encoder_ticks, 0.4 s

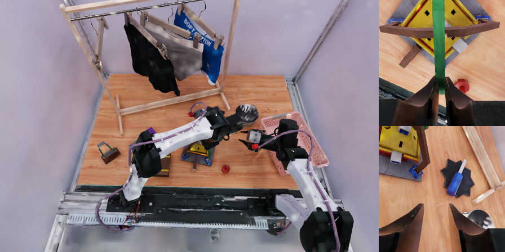R joints 2 53 34 -17 -57 -68, 257 -171 172, 40 86 -32, 82 -18 55, 30. L joints -62 117 113 -86 -27 -95, 225 -20 149, 38 21 -90, 54 -84 3, 8. Camera -165 40 956, 51 2 -86, 2 -100 -1
2073,2654,2431,1856,1395,1278,30,1344,3385,3339,1068,1746,970,8

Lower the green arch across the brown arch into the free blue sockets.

2073,2654,2431,1856,1395,1278,30,1352,3407,3353,1057,1758,972,0
